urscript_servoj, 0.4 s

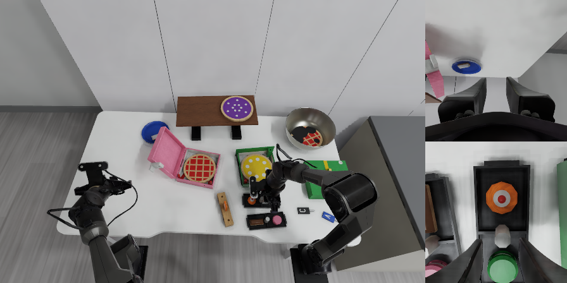R joints 25 98 -41 15 36 -73, 213 -171 48, -2 17 -99, 100 -3 -2, 31. L joints 34 46 -26 -29 37 43, 219 374 209, 66 14 -74, -15 99 5, 25. Camera -131 37 982, 54 -1 -84, -1 -100 0
servoj([0.4308, 1.7176, -0.7124, 0.2543, 0.6269, -1.2765]) # right
rq_move(175) # right
servoj([0.6006, 0.7981, -0.4492, -0.5059, 0.6415, 0.7506]) # left
rq_move(191) # left

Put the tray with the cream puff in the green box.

servoj([0.4488, 1.7687, -0.6849, 0.2932, 0.5258, -1.3084]) # right
rq_move(178) # right
rq_move(190) # left
